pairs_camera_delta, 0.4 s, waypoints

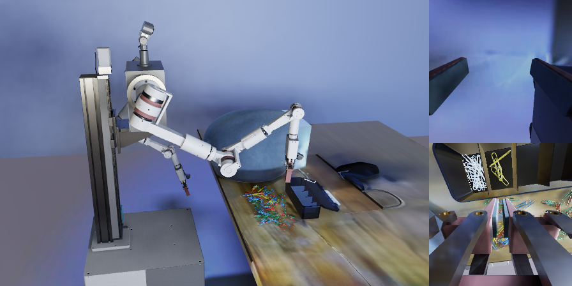R 320 154 1841, -5 94 35, -3 34 -94, 6. L -170 313 2668, 30 88 38, 18 34 -92, 78. Base. Camera 873, 0 -94 -34

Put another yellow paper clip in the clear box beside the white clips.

R: position x=-21 y=+0 z=+1 rotation rx=+0.2 ry=+3.9 rz=+2.5 grip=-1 | L: position x=+0 y=+0 z=+0 | base forward=+0 left=+0 turn_left=+0.0
